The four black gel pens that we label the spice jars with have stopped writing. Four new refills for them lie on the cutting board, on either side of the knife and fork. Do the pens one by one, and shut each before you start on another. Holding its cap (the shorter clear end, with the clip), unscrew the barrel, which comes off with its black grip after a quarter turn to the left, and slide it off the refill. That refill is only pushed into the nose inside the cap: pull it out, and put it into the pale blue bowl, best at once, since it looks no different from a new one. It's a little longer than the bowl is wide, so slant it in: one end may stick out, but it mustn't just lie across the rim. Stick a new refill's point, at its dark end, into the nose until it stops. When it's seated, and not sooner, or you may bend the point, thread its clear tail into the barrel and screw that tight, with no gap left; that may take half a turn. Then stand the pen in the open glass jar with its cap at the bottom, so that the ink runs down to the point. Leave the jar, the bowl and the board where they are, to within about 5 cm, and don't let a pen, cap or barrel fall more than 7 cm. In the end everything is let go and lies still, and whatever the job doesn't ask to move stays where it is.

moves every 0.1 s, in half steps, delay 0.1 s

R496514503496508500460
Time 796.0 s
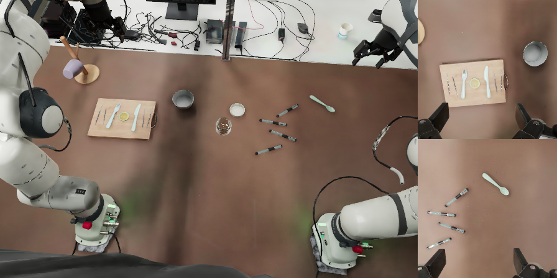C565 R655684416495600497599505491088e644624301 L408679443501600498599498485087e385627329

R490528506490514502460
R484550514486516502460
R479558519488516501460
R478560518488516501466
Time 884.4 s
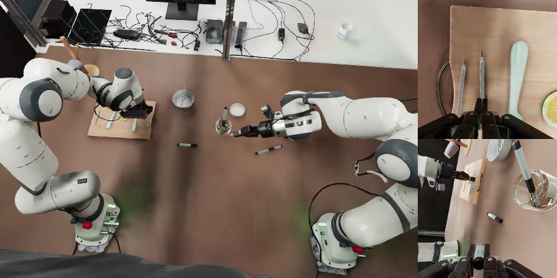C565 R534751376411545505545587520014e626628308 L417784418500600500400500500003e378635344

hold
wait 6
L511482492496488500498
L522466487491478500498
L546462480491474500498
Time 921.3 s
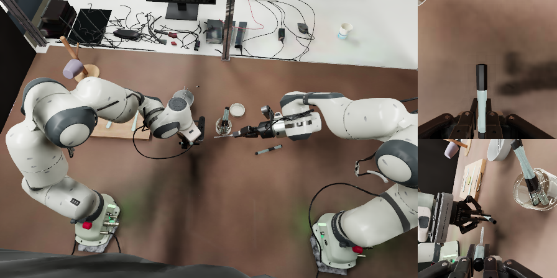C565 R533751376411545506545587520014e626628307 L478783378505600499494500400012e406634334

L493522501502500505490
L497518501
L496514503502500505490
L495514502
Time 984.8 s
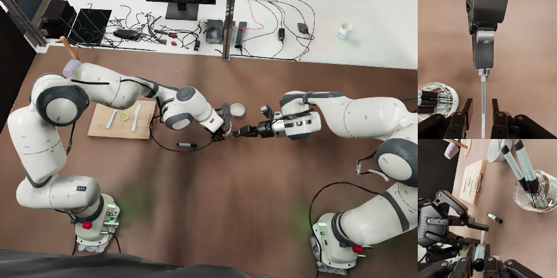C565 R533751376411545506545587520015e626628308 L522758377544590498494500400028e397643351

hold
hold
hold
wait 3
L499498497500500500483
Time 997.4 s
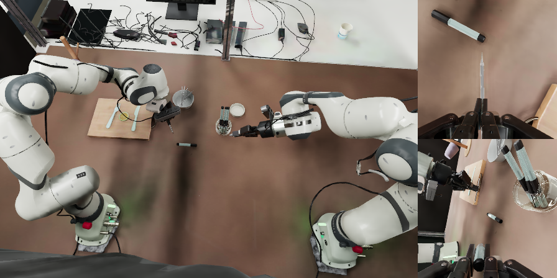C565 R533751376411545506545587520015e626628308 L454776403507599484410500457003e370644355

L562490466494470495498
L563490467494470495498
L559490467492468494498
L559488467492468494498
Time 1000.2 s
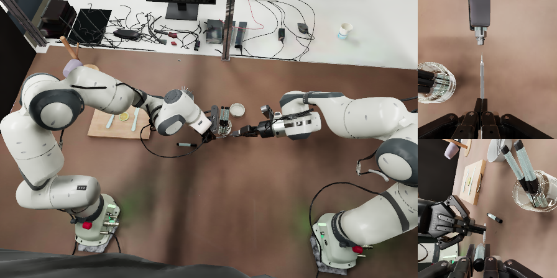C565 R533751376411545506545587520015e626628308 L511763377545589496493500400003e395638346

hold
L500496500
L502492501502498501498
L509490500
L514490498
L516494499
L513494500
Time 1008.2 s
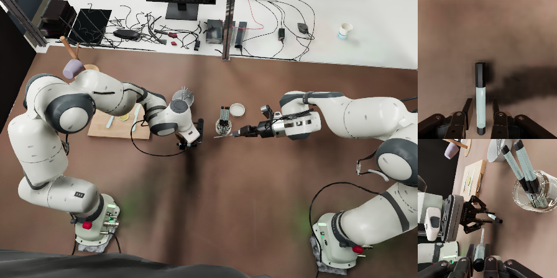C565 R533751376411545506545587520015e626628308 L474790380500600499493499400029e401639345

L504502502502500501471
L504500502502500501474
L499502502500500500485
L499502502500500500488
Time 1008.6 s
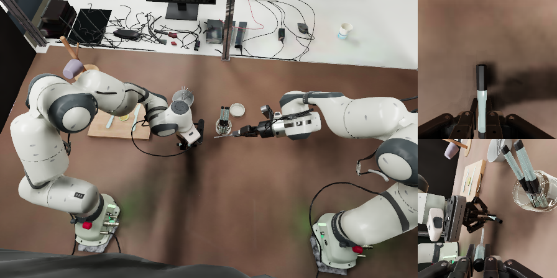C565 R533751376411545506545587520015e626628308 L475790380500600500493500400012e402640345

L499502502500500500488
L507478499500500487488
L516456499497500474490
L534440495496500467490
L554444491498500468490
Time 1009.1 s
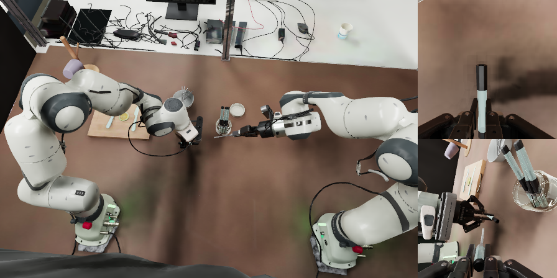C565 R533751376411545506545587520015e626628308 L478785380512599500493500400012e398638344

L579450486496502467490
L574452486495502469490
L557460497496500467490
L551466496496500467490
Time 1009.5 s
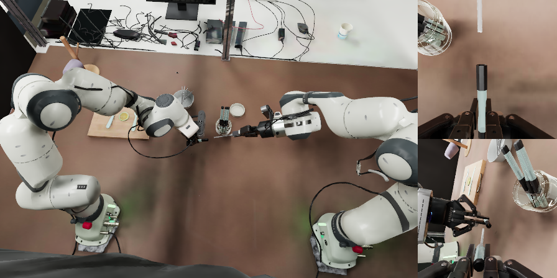C565 R533751376411545506545587520015e626628308 L492774379535594498493501400012e392637345

L527484491498500481490
L506494496
L501496498
L503496499
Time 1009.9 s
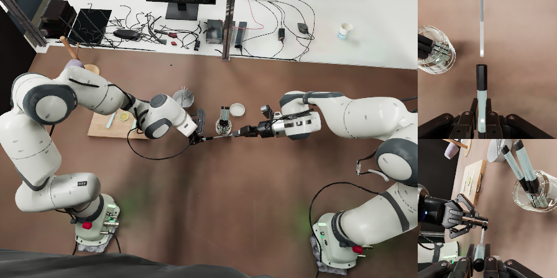C565 R533751376411545506545587520015e626628308 L497771378545589497493501400012e388639349

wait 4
L501498498
L504496497498500499490
L510492498
L514490498
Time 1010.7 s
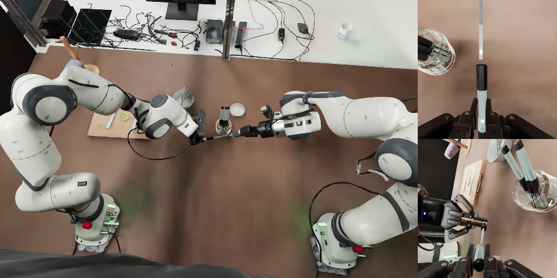C565 R533751376411545506545587520015e626628308 L498770378545589497494500400012e389639348

L521490497
L524490496
L538484496
L548478497
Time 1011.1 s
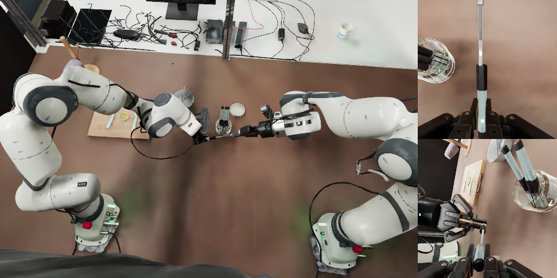C565 R533751376411545506545587520015e626628308 L502768378545589497493500400012e390639348

L556472495
L551474496
L529486501
L521492502
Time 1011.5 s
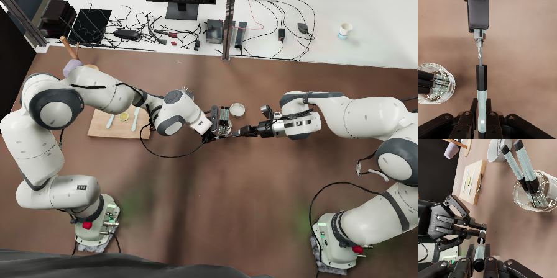C565 R533751376411545506545587520015e626628308 L513763376545589497493500400012e395639347

L521490502
L521490499
R500500500485506499490 L519494498
R500500500470514501490 L513496502
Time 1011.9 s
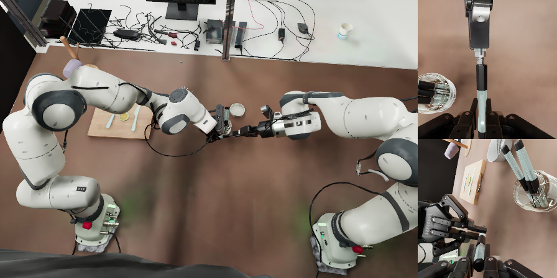C565 R533751376411545506545587520015e626628308 L517760376545589497493500400012e397639346

R500500500461520503490 L517494502
R499500502458522504490 L518492500
R500502500468516502490 L514494498
R497500501466516501490 L512494499
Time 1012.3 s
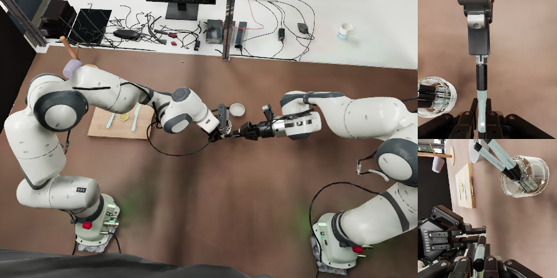C565 R533751376411545506544589490015e626628308 L519760376545589497493500400012e398639346

R496502500454522502490 L513494500
R496502500459520502490 L513494500
R496502500466516501490 L513494500
R494502499466516501490 L513494497
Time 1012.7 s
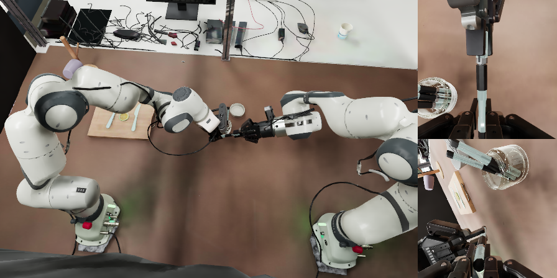C565 R534751377411545506539582459015e627628308 L519759377544590497493500400012e398639346

R494502499466516501490 L513494497
R494500499465516503490 L512494499
R494500499465518503490 L512494499
R494500499453522504490 L509496500
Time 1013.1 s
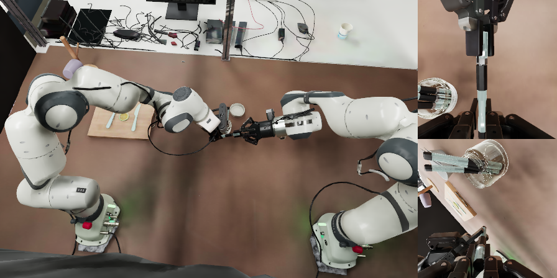C565 R534751377411545506529567432015e627628308 L519759377544590497493500400012e399639346

R492502498442528505490 L507496499
R492500498428536505490 L504498500
R491500500417542505490 L502500501
R492500498424536505490
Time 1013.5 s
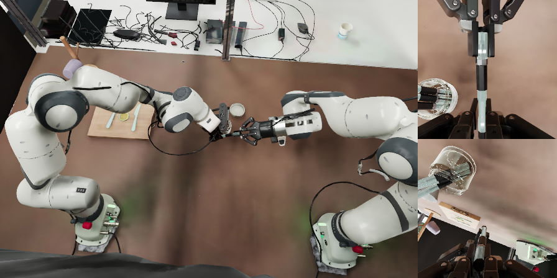C565 R534751377411545507507527404015e627628308 L520759377545589497493500400012e399639346

R492500498436530504490 L500500500
R494500499455522505490 L498502499
R494500499471514504490 L497502501
R495500502486506502490
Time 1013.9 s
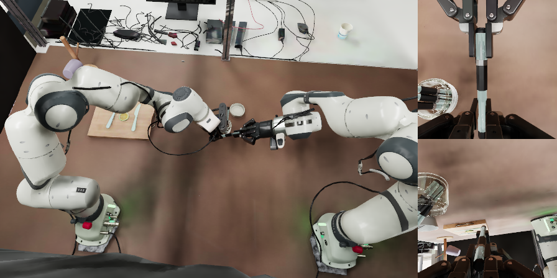C565 R534751376411546506487488402015e627628309 L519759377545589497493500400012e398639346

R495498502
R496498500
R494500499
R494500499
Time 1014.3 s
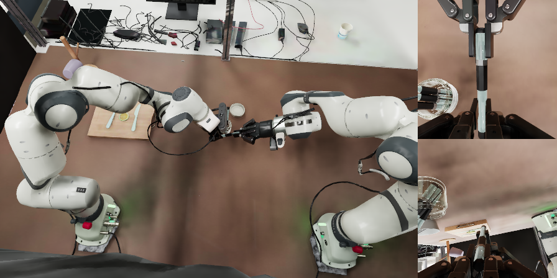C565 R534751377411545506484482403015e627629309 L519759377545589497494500400012e398639346

R496498500
R496498500
hold
hold
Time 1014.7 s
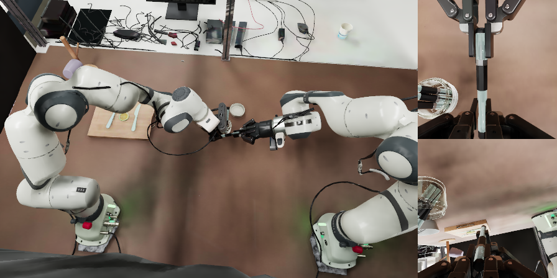C565 R533751377411545506484482403015e627629309 L519759377545589497494500400012e398639346

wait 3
R498498499500500500518
R498498499500500500518
R498498499500500500517
R510506503501502498509
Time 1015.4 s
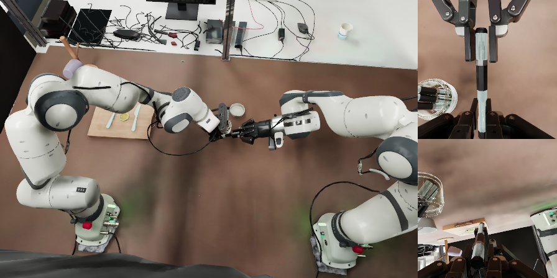C565 R532750376411545505485481403027e627629309 L519759377546589497493500400012e398639346

R527496500 L487504507502502501490
R539484497 L475508510504504502490
R554474495 L481504515513514509490
R556472495 L494494517521524515490
